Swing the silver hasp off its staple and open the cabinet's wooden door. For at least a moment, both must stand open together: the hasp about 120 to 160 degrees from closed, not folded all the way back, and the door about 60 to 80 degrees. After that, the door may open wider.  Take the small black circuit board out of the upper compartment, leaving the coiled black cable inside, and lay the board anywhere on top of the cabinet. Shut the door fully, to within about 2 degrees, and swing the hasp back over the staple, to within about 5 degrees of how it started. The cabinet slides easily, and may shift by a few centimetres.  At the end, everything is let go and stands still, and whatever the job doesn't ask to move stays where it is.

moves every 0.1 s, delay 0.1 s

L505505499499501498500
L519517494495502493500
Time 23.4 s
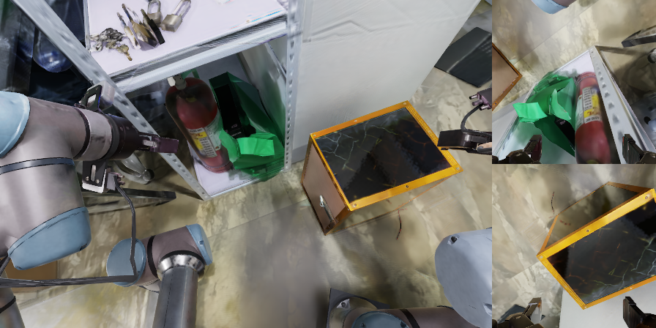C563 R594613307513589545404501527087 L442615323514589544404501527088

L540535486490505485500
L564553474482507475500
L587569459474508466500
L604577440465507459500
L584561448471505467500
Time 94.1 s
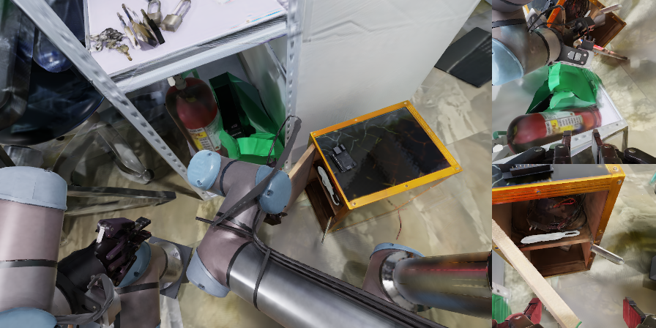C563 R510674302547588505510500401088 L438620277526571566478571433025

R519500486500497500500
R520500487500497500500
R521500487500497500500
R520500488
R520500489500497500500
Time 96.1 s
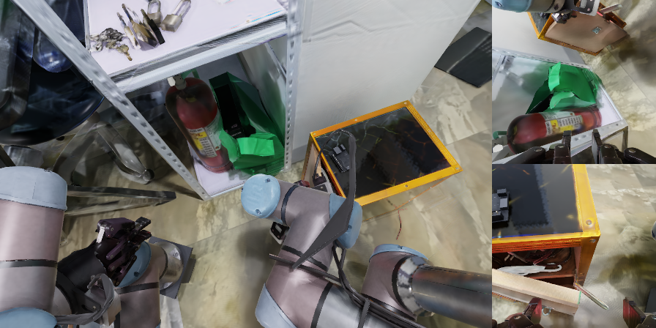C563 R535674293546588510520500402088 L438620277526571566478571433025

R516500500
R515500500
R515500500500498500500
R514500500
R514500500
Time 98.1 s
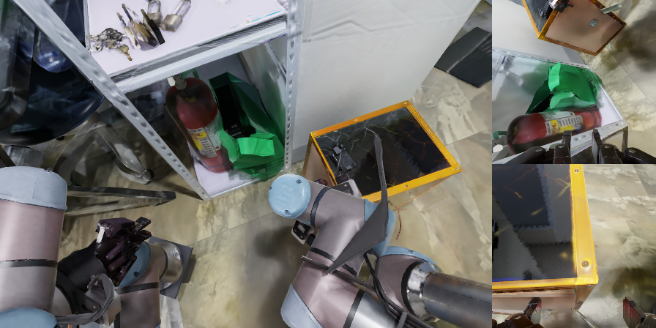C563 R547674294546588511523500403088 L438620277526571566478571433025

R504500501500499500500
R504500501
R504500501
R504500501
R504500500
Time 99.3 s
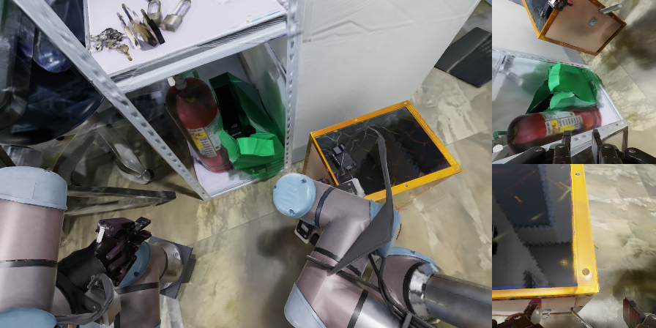C563 R548673294546588511524500403088 L438620277526571566478571433025

R486475496
R482463495
R481454494
R483454494
R486457495
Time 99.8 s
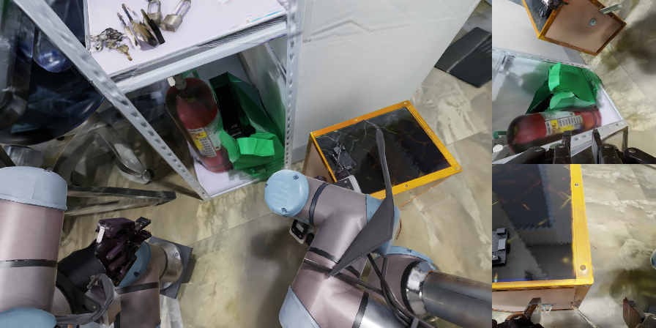C563 R544664293546588512524500403088 L438620277526571566478571433025

R490469496
R494480497
R496489498
R498494499
R499497499
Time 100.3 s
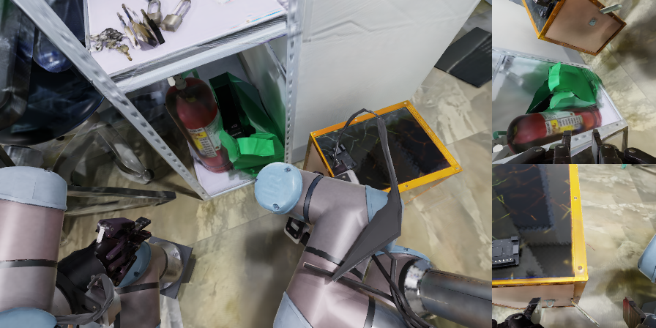C563 R542657292546588512524500403088 L438620277526571566478571433025

R499498499
hold
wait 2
R501499502501502502500
R505497505503509505500
R510492510507520510500
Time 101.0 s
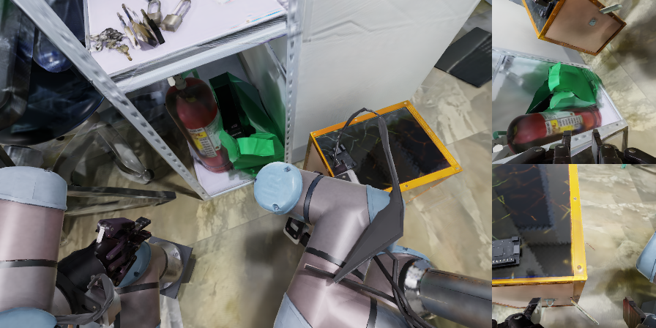C563 R541656292545588511523501403088 L438620277526571566478571433025

R518486517512534515500
R527479523517547521500
R537470529522559526500
R548461534527569529500
R560452536530577531500
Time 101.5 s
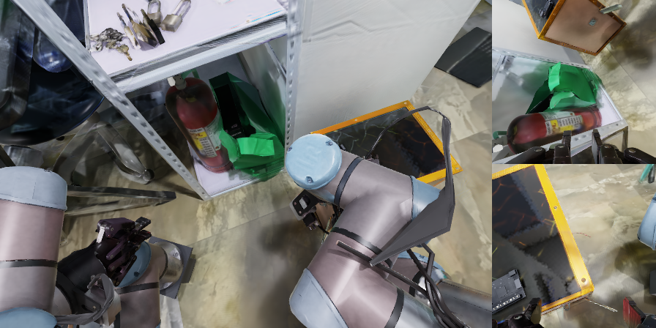C563 R548650298532594509478517404088 L438620277526571566478571433025

R571443535532581532500
R581436531534583532500
R587430525534582532500
R590428517534578530500
R589428508532571527500
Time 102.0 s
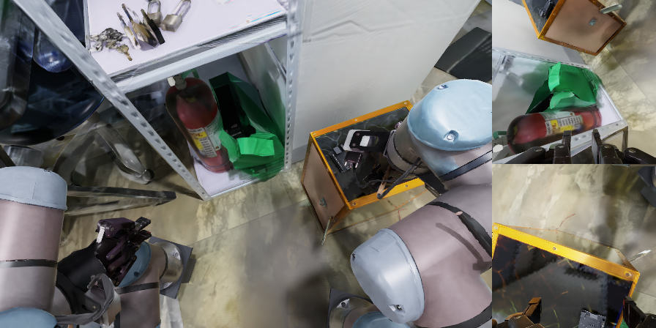C563 R571632307513596524410521463088 L438620277526571566478571433025

R582434501529562523500
R570443496524551519500
R552457494518538513500
R534472495512524509500
R520483497507514505500
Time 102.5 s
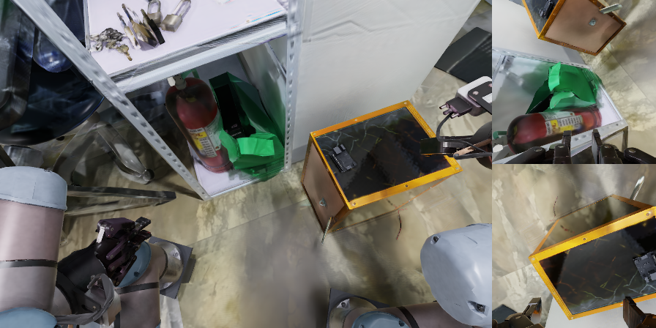C563 R592615307512590542402504520088 L438620277526571566478571433025

R511491498504507502500
R506496499502504501500
R503498500
R502499500
hold
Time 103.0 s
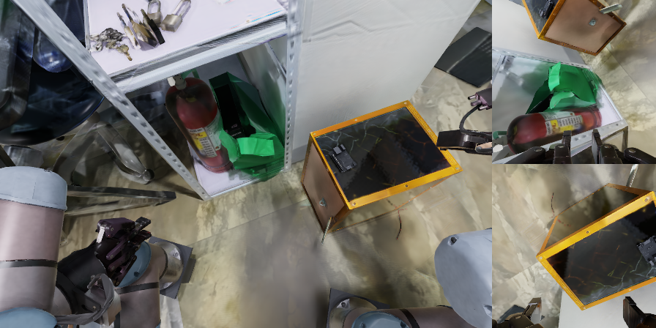C563 R594613307513589545404501527088 L438620277526571566478571433025

hold
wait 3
L504502500499500500500
L515509498497499498500
L532519496494499496500
L553531494490498493500
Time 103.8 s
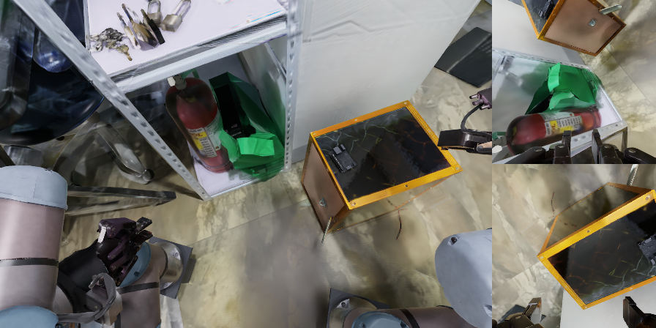C563 R594613307513589545404501527088 L440621277527571565479570432025

L575544493486498490500
L594557492482498487500
L611568493479498484500
L589555495483498487500
L598561497481498485500
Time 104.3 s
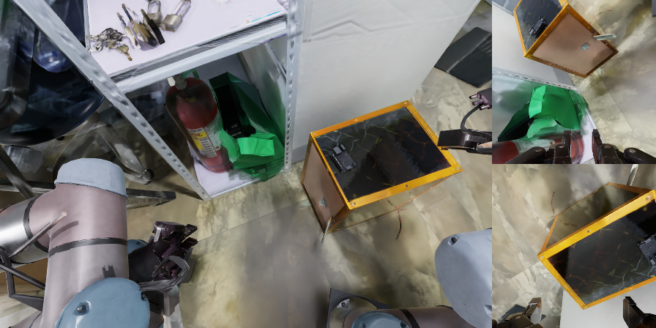C563 R594613307513589545404501527088 L465636274535578553488559420025

L605568500479499483500
L617578502477499480500
L594564503481499484500
L597568506480500482500
L597571508479500481500
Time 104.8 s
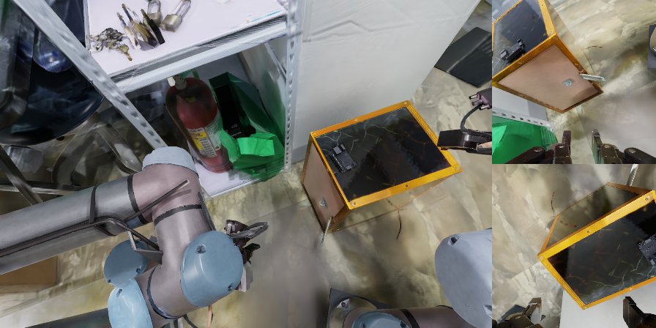C563 R594613307513589545404501527088 L498658274549580535499541409025

L601578511477501479500
L600581513476501478500
L593580514477502478500
L582576515478502479500
L569569514480503480500
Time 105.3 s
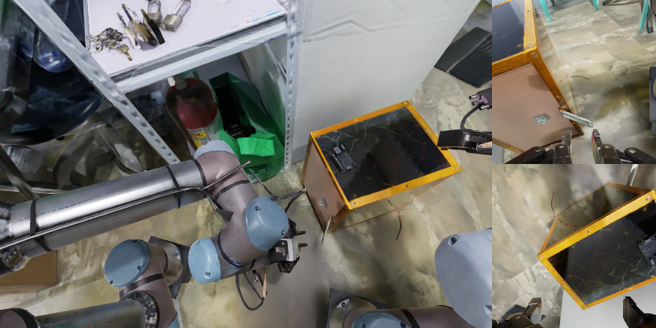C563 R594613307513589545404501527088 L528682278567573516504517402025

L556560512482503482500
L544551510485503485500
L532540508488503488500
L521529506492502491500
L513519504495501494500
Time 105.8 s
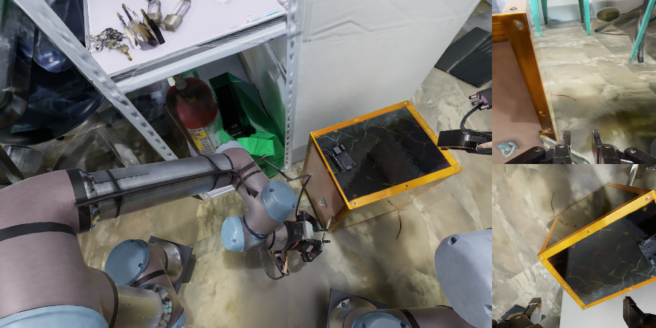C563 R594613307513589545404501527088 L540695281577564504503503400025

L507511502497501497500
L503506501
L501503500
hold
hold
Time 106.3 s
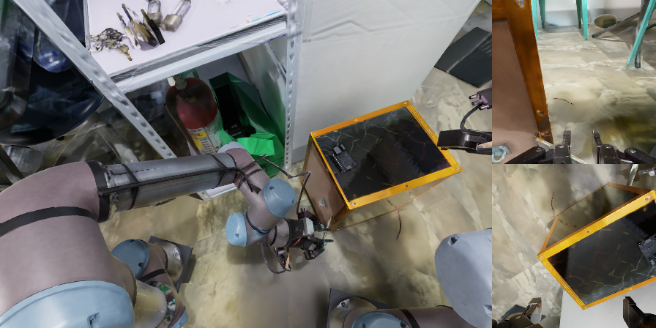C563 R594613307513589545404501527088 L542698281579562502502500400025

hold
hold
L504504500500500500475
L508509500500500500475
L510510500500500500475
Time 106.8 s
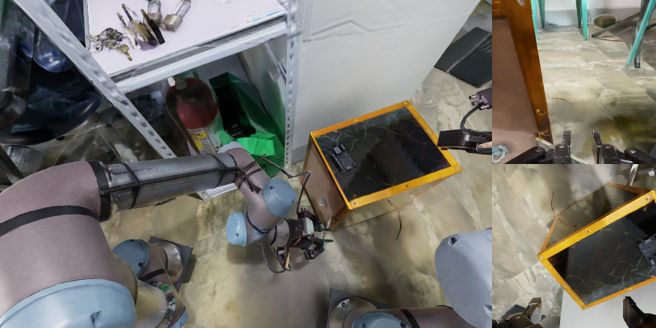C563 R594613307513589545404501527088 L543699281578562501502500400020

L513512500
L514513501500500500485
L513512501
L514513501
L515514500
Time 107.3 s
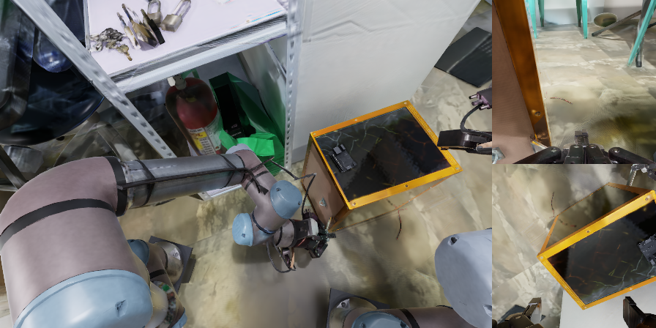C563 R594613307513589545404501527088 L546702281578562501502500400000

L514513500
L515514500
L515515500
L514513500
L506509501
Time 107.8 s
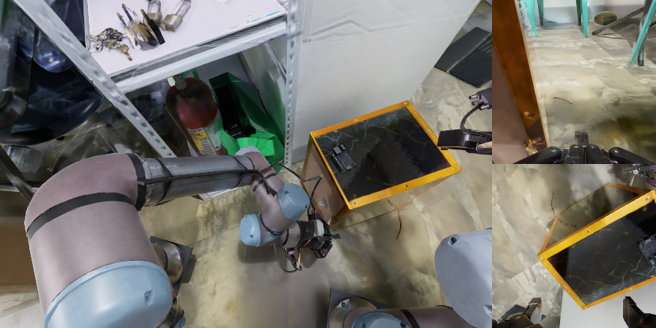C563 R594613307513589545404501527088 L550707281578562501502500400000

L499506502
L490503503
L484502504
L481501504
L479499505
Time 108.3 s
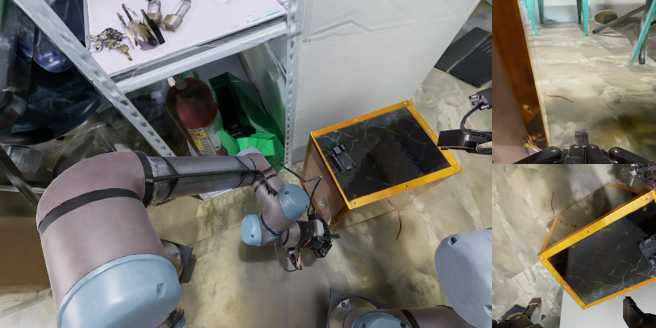C563 R594613307513589545404501527088 L548709282578562501502500400000

L478499505
L479499505
L481500509500498499500
L482501512
L485501513500497499500
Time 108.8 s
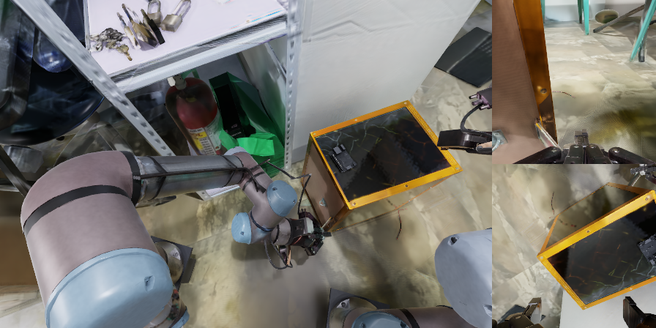C563 R594613307513589545404501527088 L542709284579562502503500400000

L486501515500497500500
L486501517500496500500
L487501517500496500500
L489501519500495500500
L491502521500495500500
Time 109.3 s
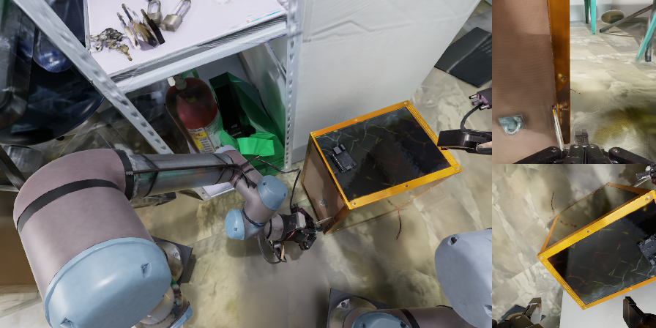C563 R594613307513589545404501527088 L538710289578562505507499400000

L493502520500495500500
L496502520501494500500
L498502520501493500500
L500502519500492500500
L501502517500493500500
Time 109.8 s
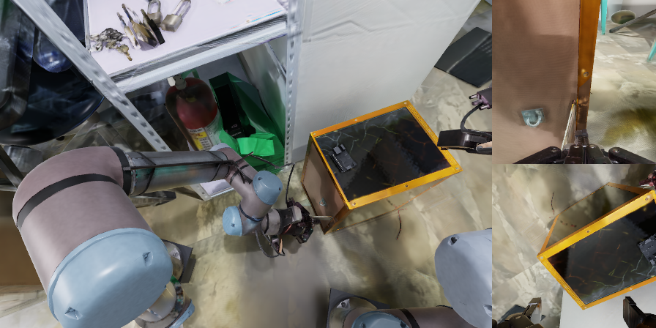C563 R594613307513589545404501527088 L537710295578562509512500401000

L503501515500493500500
L505500514500493500500
L506500513500493500500
L507500511500493500500
L507500510500493500500
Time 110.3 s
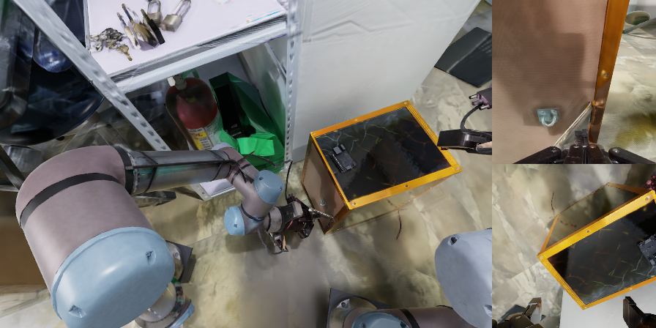C563 R594613307513589545404501527088 L538711299577562515519500402000

L505500508500494500500
L505499507500495500500
L505499506500496500500
L506499506500496500500
L506499505500497500500
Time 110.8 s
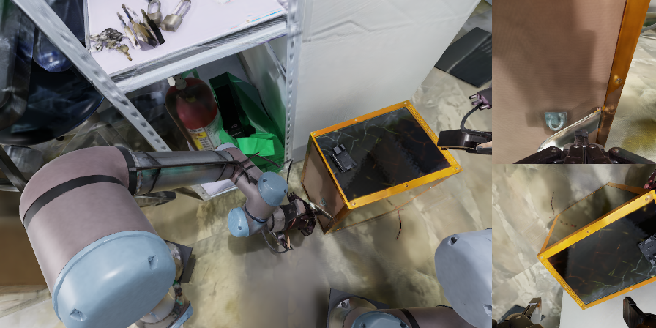C563 R594613307513589545404501527088 L539711302576562519525500403000

L506499504500497500500
L505499504
L505499503501498500500
L504500503501498500500
L504500502
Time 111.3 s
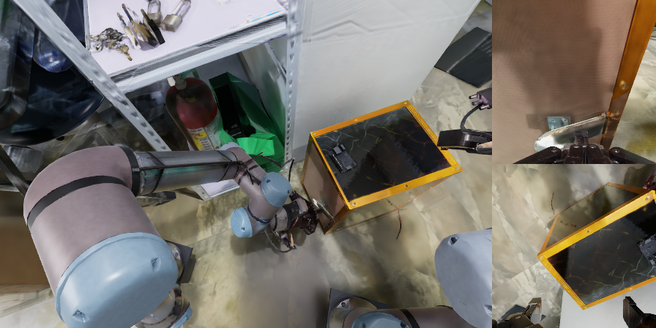C563 R594613307513589545404501527088 L541711303575562522528500404000

L504500502500498500500
L505499502
L505499502500498499500
L504499502
L503499502
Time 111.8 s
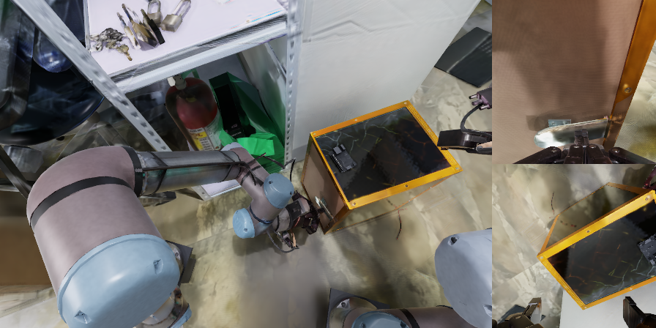C563 R594613307513589545404501527088 L542711303575562523529500404000

L504499502500498500500
L504499502
L504499502
L504500502
L503500501
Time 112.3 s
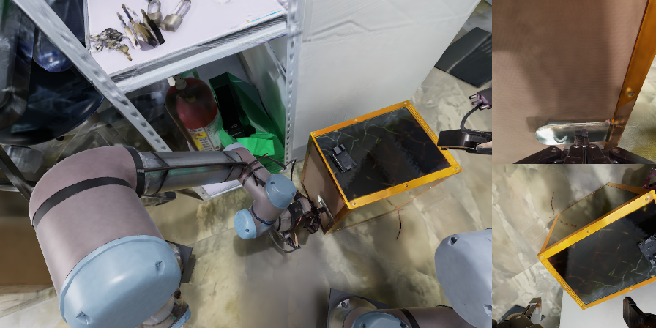C563 R594613307513589545404501527088 L543711304575562524530500405000

L502500501
hold
hold
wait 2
L497496499500499500540
L494492498500499500540
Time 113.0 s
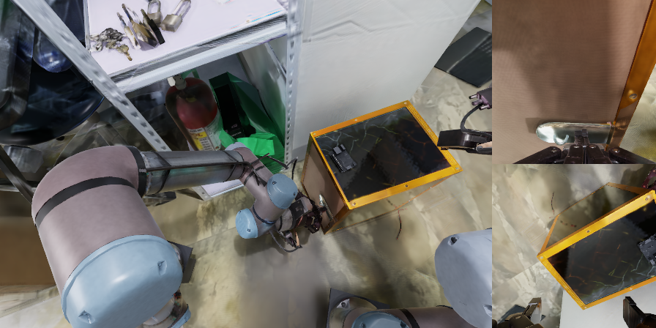C563 R594613307513589545404501527088 L543711304575562524531500405000

L488480496500499500540
L482470494500500500540
L478457493500500500540
L476447493500500500540
L478448493500500500540
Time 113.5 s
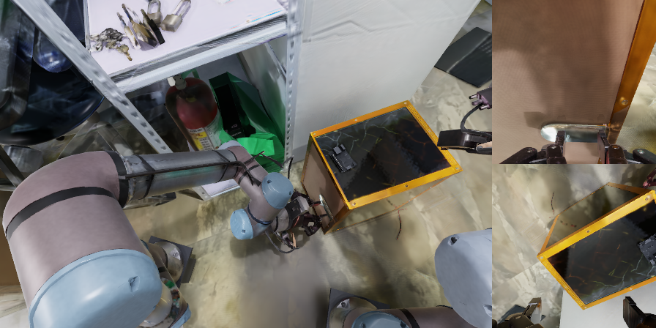C563 R594613307513589545404501527088 L539703303575562524531500405040

L480452494500500500540
L486466495500500500540
L490478497500500500528
L494488498500500500514
L497494499500500500508
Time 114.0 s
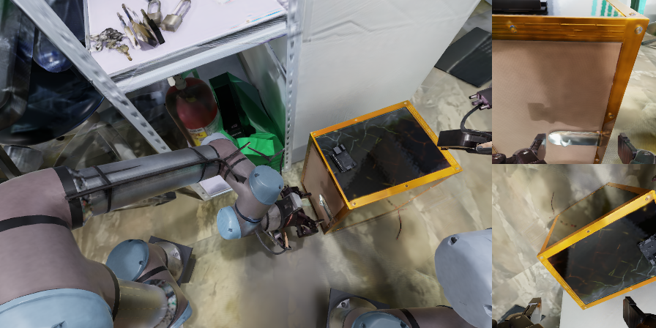C563 R594613307513589545404501527088 L535691301575562525531500405085

L498497500
hold
hold
hold
hold
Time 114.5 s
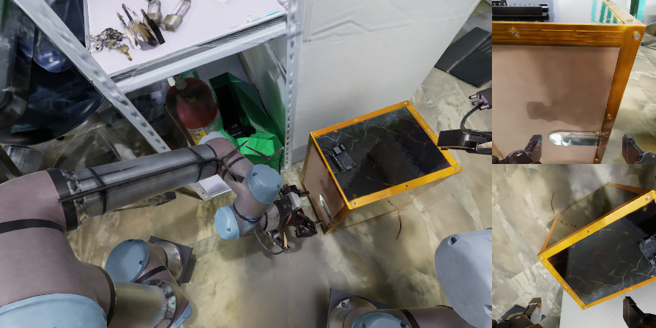C563 R594613307513589545404501527088 L534690301575562525531500405087

hold
hold
hold
hold
hold
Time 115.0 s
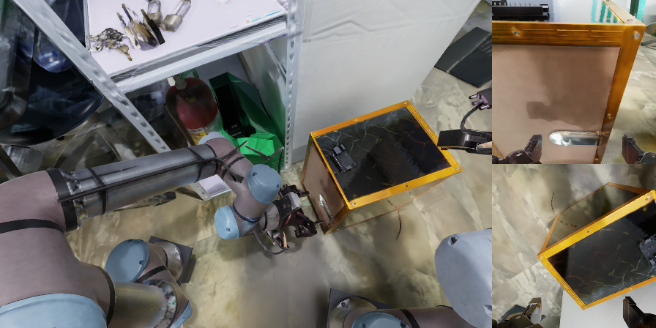C563 R594613307513589545404501527088 L534690301575562525531500405087

hold
hold
hold
hold
hold
